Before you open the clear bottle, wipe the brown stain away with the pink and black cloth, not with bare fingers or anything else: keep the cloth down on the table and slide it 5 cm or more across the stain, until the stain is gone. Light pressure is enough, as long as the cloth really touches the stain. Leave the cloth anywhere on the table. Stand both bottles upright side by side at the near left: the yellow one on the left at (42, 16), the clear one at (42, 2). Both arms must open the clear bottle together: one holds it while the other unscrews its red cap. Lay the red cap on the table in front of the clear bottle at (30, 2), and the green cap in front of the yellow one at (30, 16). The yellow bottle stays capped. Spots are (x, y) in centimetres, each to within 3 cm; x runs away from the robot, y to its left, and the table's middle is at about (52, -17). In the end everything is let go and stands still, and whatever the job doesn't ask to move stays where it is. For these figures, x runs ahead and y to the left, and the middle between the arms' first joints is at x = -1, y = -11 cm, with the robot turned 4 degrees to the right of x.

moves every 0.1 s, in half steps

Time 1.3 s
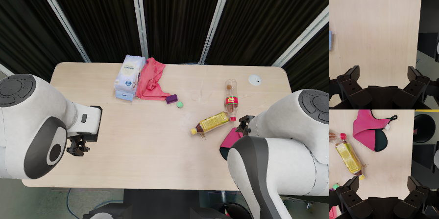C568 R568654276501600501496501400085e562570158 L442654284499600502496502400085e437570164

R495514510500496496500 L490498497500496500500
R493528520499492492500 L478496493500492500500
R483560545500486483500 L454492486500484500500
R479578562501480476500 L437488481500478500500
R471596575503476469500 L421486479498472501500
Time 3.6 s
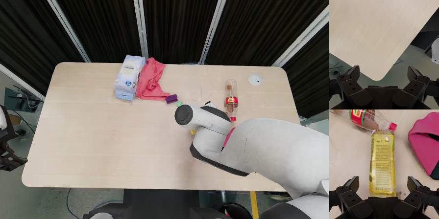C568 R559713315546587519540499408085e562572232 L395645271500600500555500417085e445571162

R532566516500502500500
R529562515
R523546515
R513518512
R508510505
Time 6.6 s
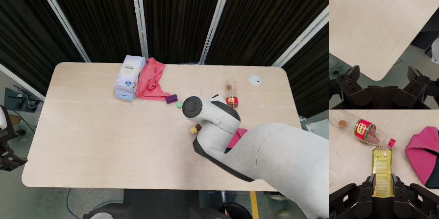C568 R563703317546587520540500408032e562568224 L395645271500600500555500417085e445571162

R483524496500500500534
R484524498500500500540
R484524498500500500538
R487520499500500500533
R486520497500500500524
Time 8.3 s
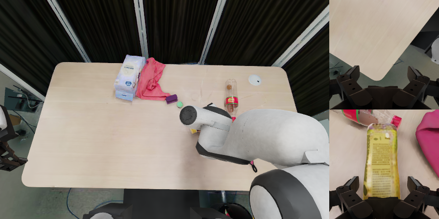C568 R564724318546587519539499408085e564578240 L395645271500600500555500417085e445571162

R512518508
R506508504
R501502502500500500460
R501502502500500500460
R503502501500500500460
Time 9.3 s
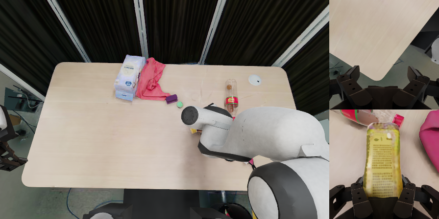C568 R566726319546587519539500408054e565579242 L395645271500600500555500417085e445571162

R500486500500500500460
R500472500
R500442500
R502422499
R504406499
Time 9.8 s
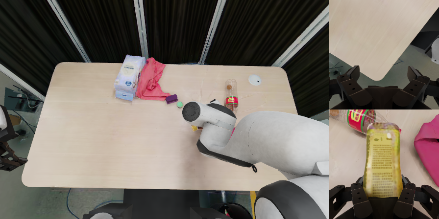C568 R565715319546587520539500408054e564574235 L395645271500600500555500417085e445571162

R501402497
R501420497
R500440496
R502476495
R504490499
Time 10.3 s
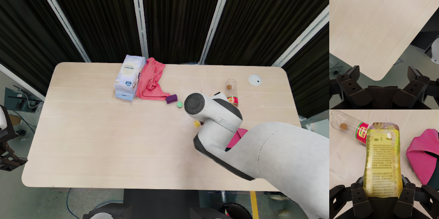C568 R565700319546587519539500408054e562568223 L395645271500600500555500417085e445571162

R503494501
R501494502
R501494502
R501494502
R501494502
R501494502
R503494501
R503496501
hold
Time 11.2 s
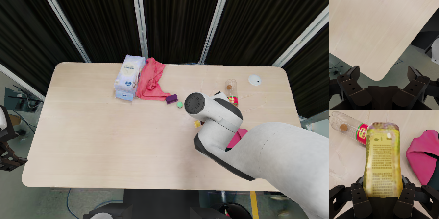C568 R566700319546587519539500408054e562568223 L395645271500600500555500417085e445571162

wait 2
R481498496498502505490
R464496495495502510490
R425490490492502523490
R401488487488504530490
R376486483485506538490
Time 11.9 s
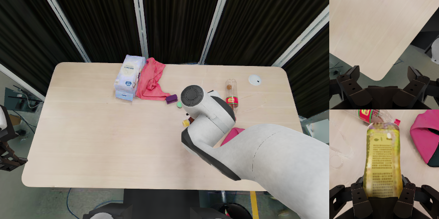C568 R548698316529595512536500407054e560567221 L395645271500600500555500417085e445571162

R369486482483506539490
R367486483482506541490
R369486482484506542490
R368490484485506544490
R368492484486506542490
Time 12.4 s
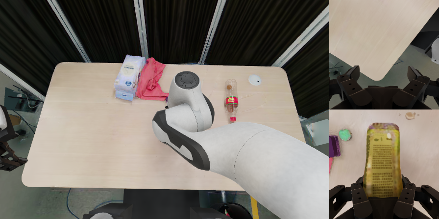C568 R512695311492600497531500405054e557568223 L395645271500600500555500417085e445571162

R366496485486506542490
R366496485487506544490
R368496486487506544490
R369496488489506543490
R367494489489506543490
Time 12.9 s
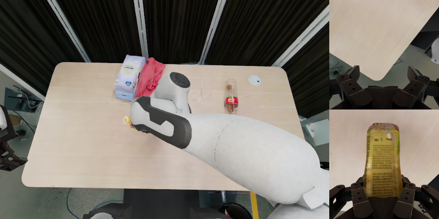C568 R476694306454588486527499404054e556573232 L395645271500600500555500417085e445571162

R366494487489508545490
R369496488489508545490
R369498488491508544490
R372502491492508541490
R377504492492508540490
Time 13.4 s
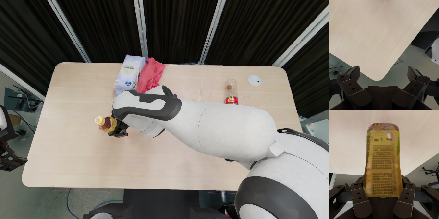C568 R445693302426565483522500402054e556583247 L395645271500600500555500417085e445571162

R408520495493506531490
R435536497496504523490
R470546501498504511490
R485544501
R499532503
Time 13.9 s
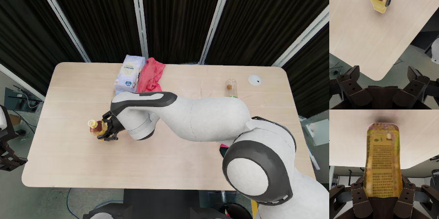C568 R430702301415550483519500402054e555600261 L395645271500600500555500417085e445571162

R498522501
R498514501
R498510501
R498504501
hold
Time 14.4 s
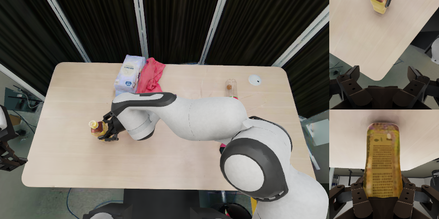C568 R430704301415550483519500402054e555602262 L395645271500600500555500417085e445571162

hold
hold
hold
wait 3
R500502500500500500531
R500500500500500500531
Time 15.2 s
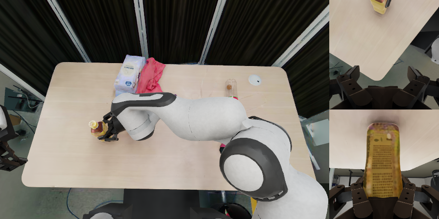C568 R429705301415550484519500402057e555601262 L395645271500600500555500417085e445571162

R502500499500500500531
R504500500500500500525
R527494503499500498516
R545482504499500498508
R579468506500500496500
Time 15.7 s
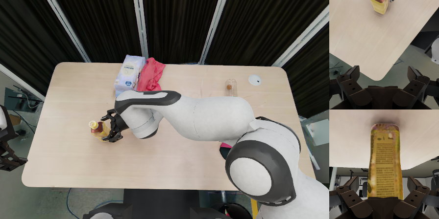C568 R435701303415550484518500402085e558597259 L395645271500600500555500417085e445571162

R599462507
R618472502502500489492
R625486497502500482492
R631502488503500475490
R630506487503500475500
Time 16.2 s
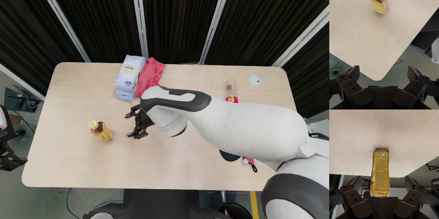C568 R466695304422562487517501401075e566580243 L395645271500600500555500417085e445571162

R635508489503502473492
R632508488501502474500
R631508488503502473493
R631510488503502475500
R633510490501502476492
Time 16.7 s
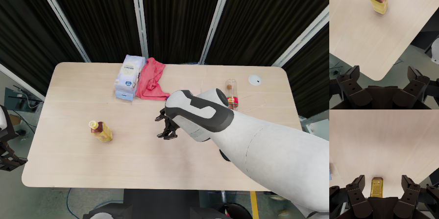C568 R500697303438578492514501401065e564569225 L395645271500600500555500417085e445571162

R633508490501502474500
R633506490503502473492
R631506488503502473500
R632508488501502474492
R633508490501502474500
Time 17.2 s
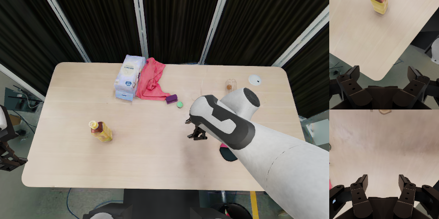C568 R535698302458591496511501401053e562565214 L395645271500600500555500417085e445571162

R633508490501502474493
R631506488501502474500
R631508490501502474493
R633508490501502474500
R633508490501504474493
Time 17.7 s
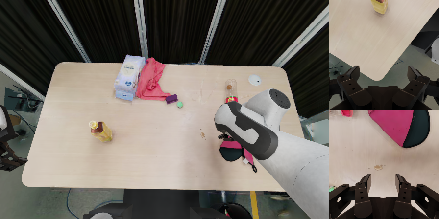C568 R570699300480598498509500400044e565564211 L395645271500600500555500417085e445571162

R631506490501504474500
R620514490501502476495
R612524491500502477500
R579542493500502483500
R554550496500500489500
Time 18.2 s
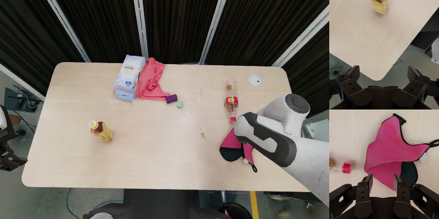C568 R597704299498600500506500400039e571565214 L395645271500600500555500417085e445571162

R523544498
R510536498
R502518499
R502508499
R503500497
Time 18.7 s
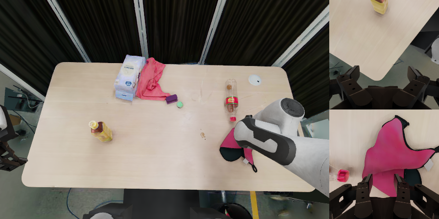C568 R599710299499600500506500400039e576567218 L395645271500600500555500417085e445571162

R502502495
R500502496
R500502496
hold
hold
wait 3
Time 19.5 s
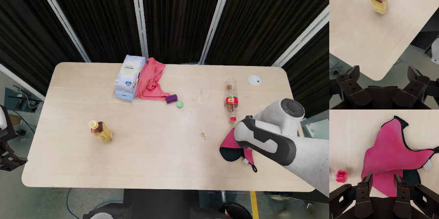C568 R599710299499600500506500400039e577568219 L395645271500600500555500417085e445571162

hold
R499516496
R496532495500498500500
R497556497
R500566500
R501552504
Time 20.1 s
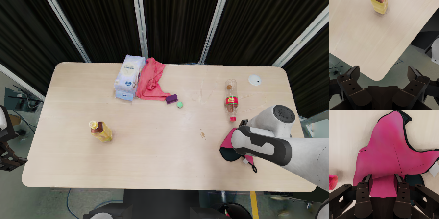C568 R599721297500600500507500400039e582571225 L395645271500600500555500417085e445571162

R501536504
R484524502
R472522504
R444518504
R425516505
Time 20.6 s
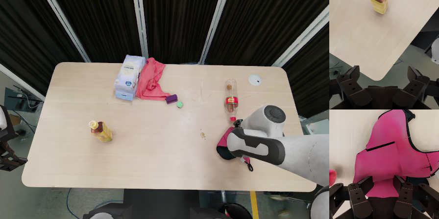C568 R592724299500600500508500400039e581573228 L395645271500600500555500417085e445571162

R417510506
R422506509
R429504510
R427504511
R424504510
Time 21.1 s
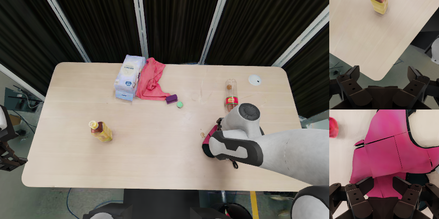C568 R572724301500600500508500400039e575573231 L395645271500600500555500417085e445571162

R424504510
R424504510
R426506509
R424506510
R425506512
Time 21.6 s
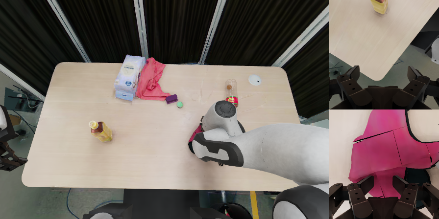C568 R552724304500600500508500400039e569573233 L395645271500600500555500417085e445571162

R439506508
R453506507
R502506499
R538506494
R569506491
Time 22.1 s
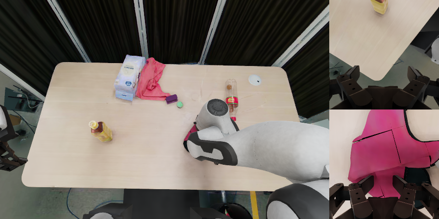C568 R551724305500600500507500400039e568574234 L395645271500600500555500417085e445571162

R577506488
R572504485
R572504485
R572502487
R573504489
